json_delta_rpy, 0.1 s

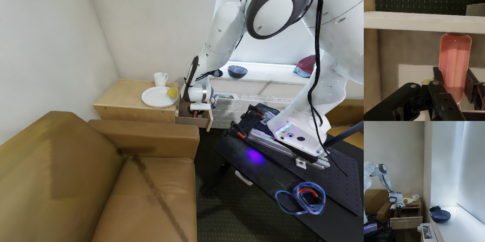R 478 98 70, -1 0 -100, 70 72 -1, 29. Camera 95 635 674, 49 -50 -72, -67 -74 6

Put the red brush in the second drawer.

{"arm": {"position": {"x": 0.2, "y": -0.1, "z": -3.4}, "grip": 0.00}}
